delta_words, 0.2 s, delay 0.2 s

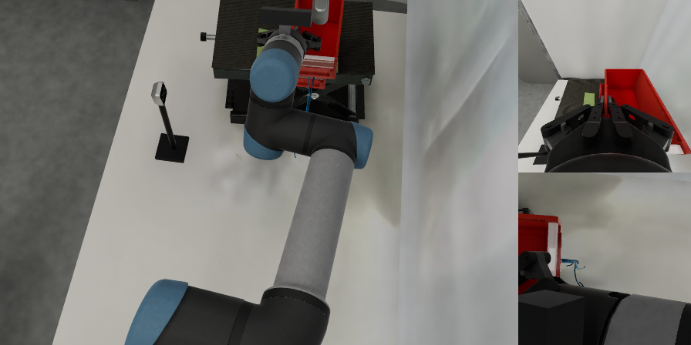R 69 876 742, 16 57 80, 99 -7 -15, 6. Camera 1312, 0 90 43, 100 0 0

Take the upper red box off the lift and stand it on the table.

R right 4 up 1 near 133 tipleft 2 close 6
